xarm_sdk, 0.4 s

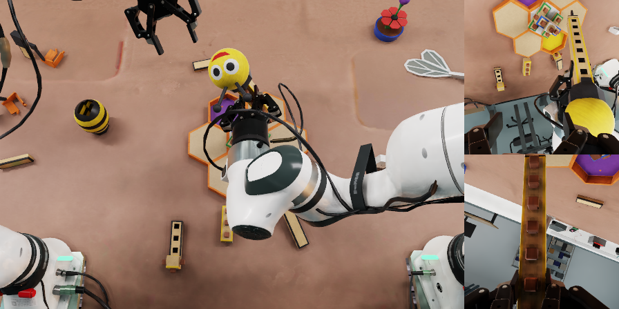R 347 -11 289, 95 -1 -32, -11 92 -37, 33. L 393 137 403, -62 -33 -71, 12 -94 33, 76. Camera -89 19 1042, 36 1 -93, 0 -100 -2
right.set_servo_cartesian([347.2, -11.1, 289.3, -130.6, 60.6, -127.5])
right.set_gripper_position(317)
left.set_servo_cartesian([393.1, 137.3, 403.2, 155.3, 38.3, -8.6])
left.set_gripper_position(736)

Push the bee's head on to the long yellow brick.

right.set_servo_cartesian([346.3, -8.2, 275.5, -141.0, 50.6, -147.6])
right.set_gripper_position(0)
left.set_servo_cartesian([385.2, 186.7, 358.8, 158.7, 34.1, -5.6])
